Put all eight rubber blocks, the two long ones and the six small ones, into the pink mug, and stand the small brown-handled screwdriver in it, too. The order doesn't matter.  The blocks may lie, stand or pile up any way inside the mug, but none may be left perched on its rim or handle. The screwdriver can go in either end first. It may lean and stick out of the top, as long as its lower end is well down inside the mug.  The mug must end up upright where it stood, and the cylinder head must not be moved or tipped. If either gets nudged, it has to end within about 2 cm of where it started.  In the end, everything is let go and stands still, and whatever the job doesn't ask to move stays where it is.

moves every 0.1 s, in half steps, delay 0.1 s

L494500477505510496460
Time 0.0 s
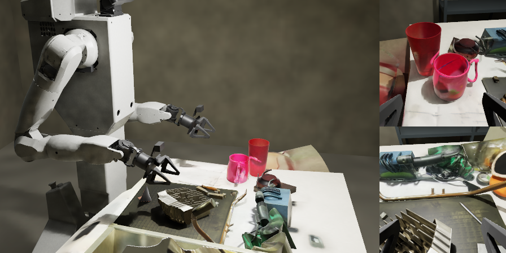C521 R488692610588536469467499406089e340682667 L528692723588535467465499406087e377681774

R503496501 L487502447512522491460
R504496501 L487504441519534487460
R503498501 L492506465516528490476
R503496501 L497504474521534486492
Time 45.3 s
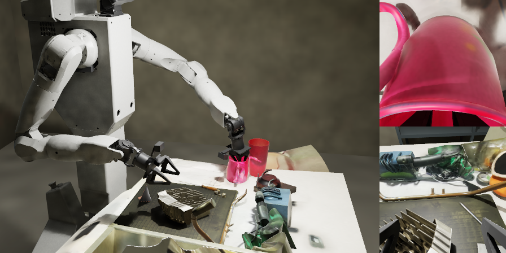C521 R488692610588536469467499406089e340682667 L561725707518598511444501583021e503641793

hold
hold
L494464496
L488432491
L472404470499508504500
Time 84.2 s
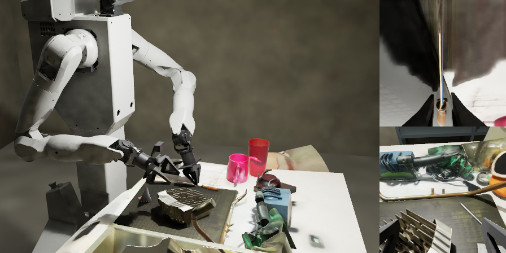C521 R488692610588536469467499406089e340682667 L510737686531594484547500588018e491653798

L499508498e489512500
L497508497
L499504496499502503482
L501502496498502501482
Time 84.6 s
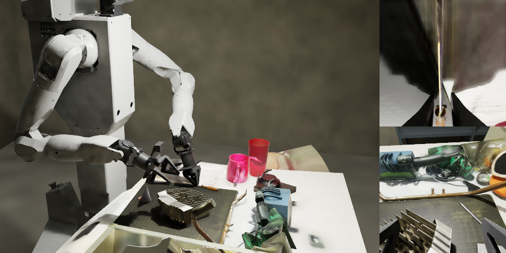C521 R488692610588536469467499406089e340682667 L510739686532594484546500589018e489654798

L502500499500500500490
L497500499
L499496498
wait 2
L507474502497496503505
L511452507496494506500
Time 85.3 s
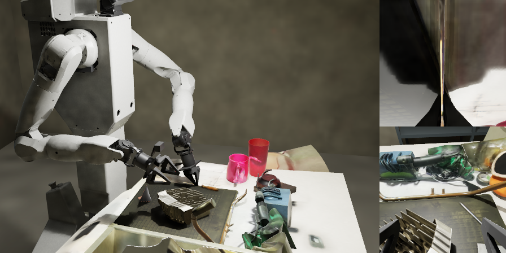C521 R488692610588536469467499406089e340682667 L510739686531594483547500588003e489654798

L509422495482474521500
L511402483471456536500
L511400477464446543500
L507414483465448545500
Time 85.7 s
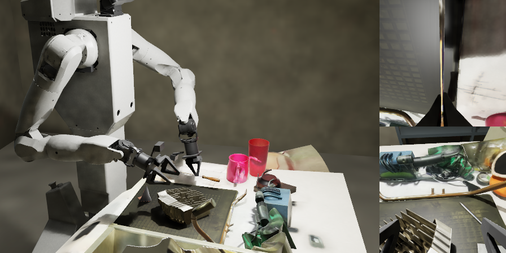C521 R488692610588536469467499406089e340682667 L511723682517595474525522594003e489651803

L509428490466448546500
L516430496466448546500e471500538
L533426503467446544500e468500541
L537428508466446546500
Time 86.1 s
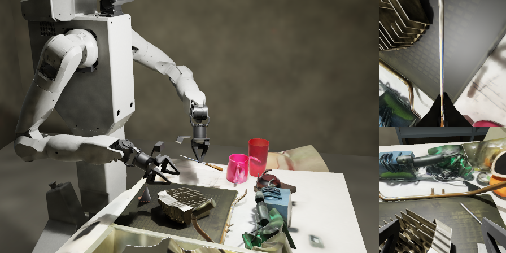C521 R488692610588536469467499406089e340682667 L515705679500588453479546586003e486649810

L538438518466448546500
L547442525468448546500
L559444534468446546500
L566448540468446546500
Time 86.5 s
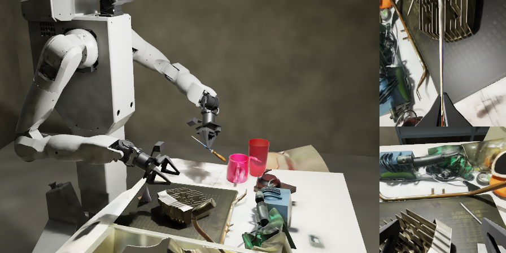C521 R488692610588536469467499406089e340682667 L521692680494574433440552562003e481648816

L565460551468446548500
L565468557468446548500
L569478568466446548500
L571484574466448548500e444510533
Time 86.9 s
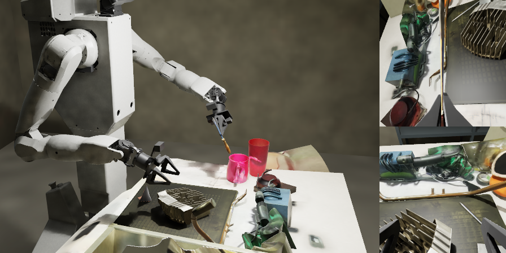C521 R488692610588536469467499406089e340682667 L536679688502553415409537520003e474646824

L562500578476458539500e450508527
L552508575481466530500
L529518556489482517500
L516520539498494505500
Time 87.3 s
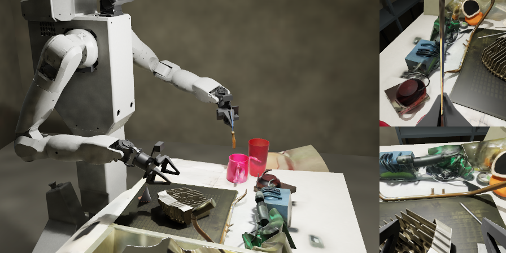C521 R488692610588536469467499406089e340682667 L550676703518538409402510485003e465647830

L511512524
L512504517
L507500508
L503498503
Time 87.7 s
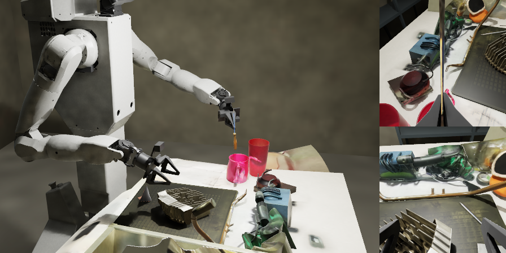C521 R488692610588536469467499406089e340682667 L552679707519538409402509483003e464646832

L501498504
hold
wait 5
L502514499
L502528499
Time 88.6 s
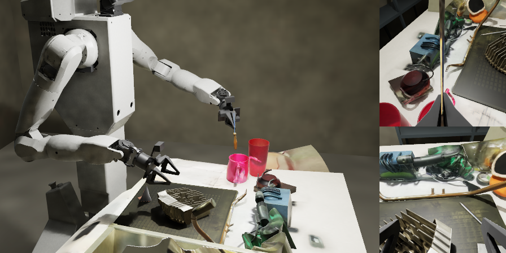C521 R488692610588536469467499406089e340682667 L552679708519537409402509483003e464646832

L503552501
L497570497
L494580496
L496580495
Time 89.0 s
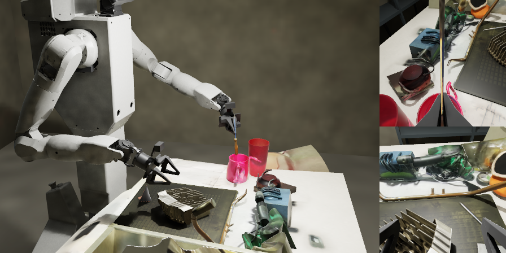C521 R488692610588536469467499406089e340682667 L553688708520537409402510483003e463649830

L499570496
L499560496
L499546496
L499536496
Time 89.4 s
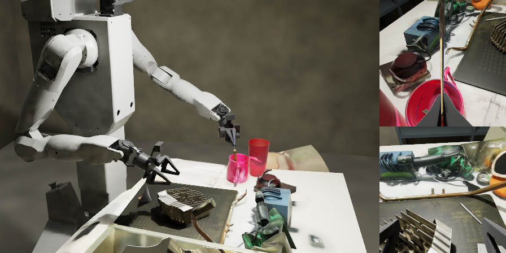C521 R488692610588536469467499406089e340682667 L553700709519537409402509483003e462654826

L498526494
L498520494e495518485
L498512494500502500514
L498508494500500500514
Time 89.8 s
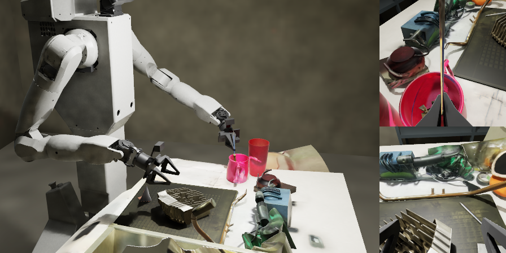C521 R488692610588536469467499406089e340682667 L553706708519538409402509483003e461656824

L499504496500500500512
L499504498500500500505
hold
hold
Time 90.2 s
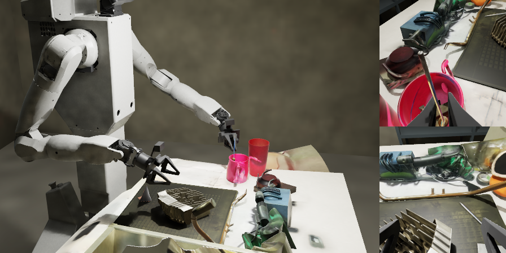C521 R488692610588536469467499406089e340682667 L553706708519537409402509483013e460657823

hold
hold
hold
L497492516500500500517
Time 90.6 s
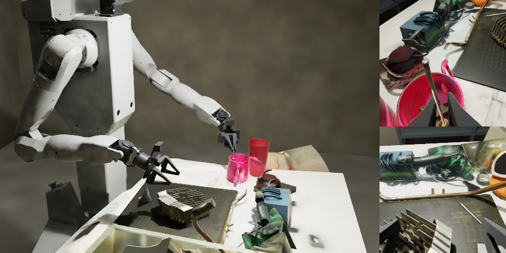C521 R488692610588536469467499406089e340682667 L553706708519537409402509483013e460658823

L493484532500500500517
L490464555503500501512
L489446570
L490430565
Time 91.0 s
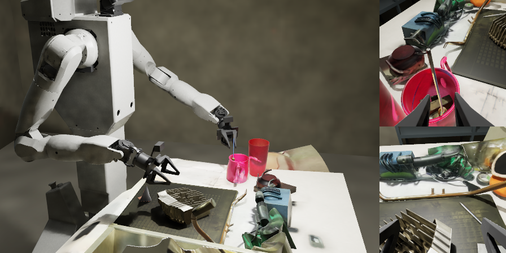C521 R488692610588536469467499406089e340682667 L551702714519537409402508483027e459653828

L488428555
L487444534
L490458520
L495480510e495488510
